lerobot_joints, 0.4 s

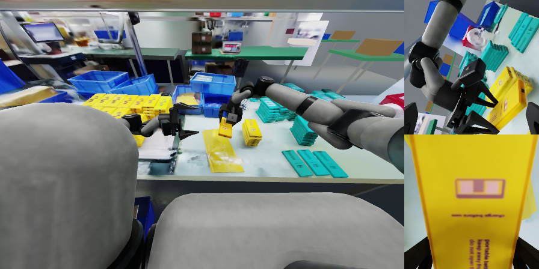R joints -52 34 -42 -87 -23 -45 -88, 528 -73 135, -2 15 -99, 22 97 14, 63. L joints -41 67 -53 -103 -10 -67 -2, 408 80 247, 0 -100 1, -43 -1 -90, 89. Torso joints 539. Base. Camera 67 60 519, 70 -1 -71, -1 -100 0
{"right_j1.pos": -52.0, "right_j2.pos": 33.9, "right_j3.pos": -42.0, "right_j4.pos": -87.3, "right_j5.pos": -23.0, "right_j6.pos": -44.5, "right_j7.pos": -88.1, "right_grip.pos": 70, "left_j1.pos": -41.0, "left_j2.pos": 67.2, "left_j3.pos": -53.1, "left_j4.pos": -102.9, "left_j5.pos": -10.5, "left_j6.pos": -67.4, "left_j7.pos": -1.9, "left_grip.pos": 99, "t1.pos": 539.1, "forward.pos": 0.0, "left.pos": 0.0, "turn_left.pos": 0.0}

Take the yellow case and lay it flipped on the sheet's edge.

{"right_j1.pos": -55.6, "right_j2.pos": 28.0, "right_j3.pos": -48.7, "right_j4.pos": -78.3, "right_j5.pos": -32.0, "right_j6.pos": -44.7, "right_j7.pos": -85.7, "right_grip.pos": 24, "left_j1.pos": -40.9, "left_j2.pos": 67.3, "left_j3.pos": -53.0, "left_j4.pos": -103.0, "left_j5.pos": -10.5, "left_j6.pos": -67.4, "left_j7.pos": -1.9, "left_grip.pos": 99, "t1.pos": 539.1, "forward.pos": 0.0, "left.pos": 0.0, "turn_left.pos": 0.0}
